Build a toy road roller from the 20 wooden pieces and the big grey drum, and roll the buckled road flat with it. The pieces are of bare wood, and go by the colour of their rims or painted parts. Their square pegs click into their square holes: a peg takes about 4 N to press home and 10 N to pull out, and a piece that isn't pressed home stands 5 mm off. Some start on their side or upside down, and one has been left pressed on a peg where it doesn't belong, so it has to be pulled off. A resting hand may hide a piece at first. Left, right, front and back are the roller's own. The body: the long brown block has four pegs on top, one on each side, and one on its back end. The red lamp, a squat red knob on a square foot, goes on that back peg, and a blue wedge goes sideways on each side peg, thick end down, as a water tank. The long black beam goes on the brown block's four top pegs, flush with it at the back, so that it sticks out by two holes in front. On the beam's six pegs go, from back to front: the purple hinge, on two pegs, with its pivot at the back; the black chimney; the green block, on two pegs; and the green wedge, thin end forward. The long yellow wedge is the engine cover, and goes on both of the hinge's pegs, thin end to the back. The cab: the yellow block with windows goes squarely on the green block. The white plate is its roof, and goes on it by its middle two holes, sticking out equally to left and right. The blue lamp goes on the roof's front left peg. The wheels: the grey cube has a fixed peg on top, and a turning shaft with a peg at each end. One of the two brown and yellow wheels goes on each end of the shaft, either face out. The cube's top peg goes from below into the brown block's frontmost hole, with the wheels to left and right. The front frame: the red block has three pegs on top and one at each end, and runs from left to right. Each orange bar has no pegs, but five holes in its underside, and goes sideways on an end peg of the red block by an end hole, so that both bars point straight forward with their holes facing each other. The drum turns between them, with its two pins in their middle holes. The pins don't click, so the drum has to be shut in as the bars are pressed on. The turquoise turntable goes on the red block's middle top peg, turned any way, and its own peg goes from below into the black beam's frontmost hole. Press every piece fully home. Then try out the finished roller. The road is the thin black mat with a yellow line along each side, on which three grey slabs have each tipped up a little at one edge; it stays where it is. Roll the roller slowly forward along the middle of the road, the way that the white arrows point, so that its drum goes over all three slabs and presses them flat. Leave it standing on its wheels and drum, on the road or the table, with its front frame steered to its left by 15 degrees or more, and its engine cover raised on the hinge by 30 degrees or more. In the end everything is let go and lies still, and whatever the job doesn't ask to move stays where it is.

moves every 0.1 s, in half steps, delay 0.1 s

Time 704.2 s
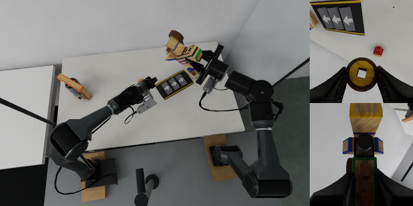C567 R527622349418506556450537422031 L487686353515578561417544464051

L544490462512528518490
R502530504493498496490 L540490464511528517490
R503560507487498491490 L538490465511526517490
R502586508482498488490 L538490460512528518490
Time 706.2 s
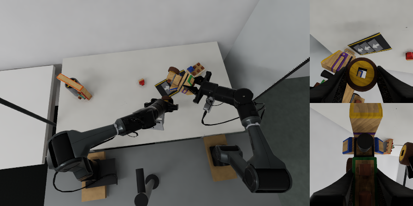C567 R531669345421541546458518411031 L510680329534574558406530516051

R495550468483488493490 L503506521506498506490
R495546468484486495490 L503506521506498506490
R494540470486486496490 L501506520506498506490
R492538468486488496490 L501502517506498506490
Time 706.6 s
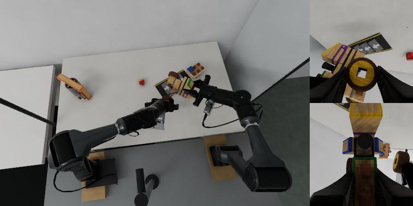C567 R531673343421544543459516410031 L510681330533574559406529516051

R494536470486488496490 L499498512
R494534470486488496490 L500498507
R494534470486488496490
R493530471487488498490
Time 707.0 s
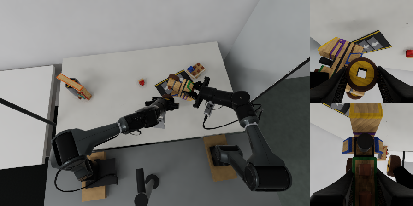C567 R532676342422546542460514409031 L510681331531574560405527516051

R492526473488490499490
R490522475489490498490
R490518475488490499490
R491516477490490501490
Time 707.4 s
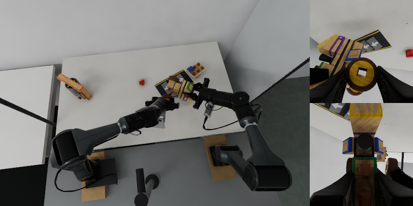C567 R532678341422547541461514409031 L510681332531574560405527516051

R493516478490490501490
R493514478491490499490
R497512483494494498490
R498508492
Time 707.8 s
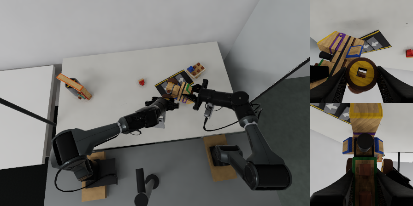C567 R531679339420549536464511407031 L510681332531574560405527516051

R498504496
hold
hold
L503498502
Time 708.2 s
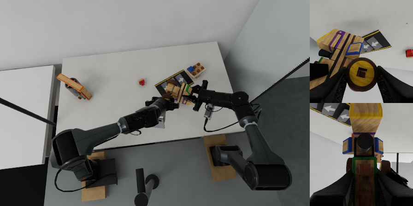C567 R531679339421549536464510407031 L510681332531574560405527516051

L506498506499500497490
L507498512
L507500514
L506500509
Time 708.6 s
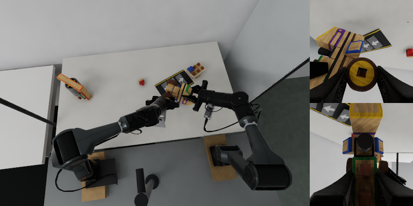C567 R531680339420549536464510407031 L511680333530573561405527515051

L505500503
L506498499
L506498499
L506498499
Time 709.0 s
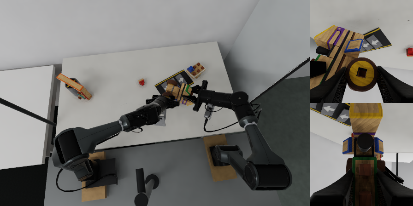C567 R531680339420549536465510407031 L511681334530573561405526515051

L506498499
L506498499
hold
hold
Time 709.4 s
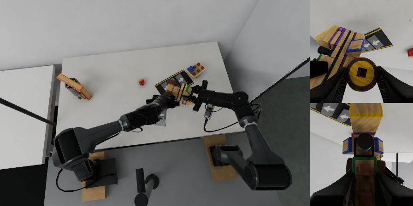C567 R531680339420549536465510407031 L511680334531573560405527516051

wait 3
L500502500499500502490
L501500503
hold
L498502503
L497502505
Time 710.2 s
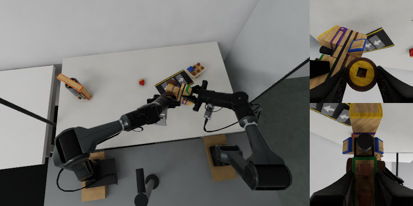C567 R531680339420549536465510407031 L512680334532573560405528517051

L497502505
L497500505
L497500505
L497500505
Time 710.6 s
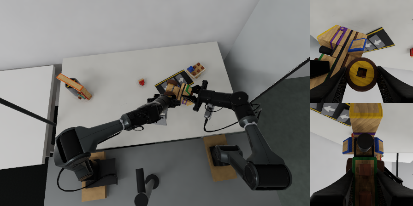C567 R531680339421549536464510407031 L512680335532573560405528517051

L495500504
L495502504
L492504504
L490506508
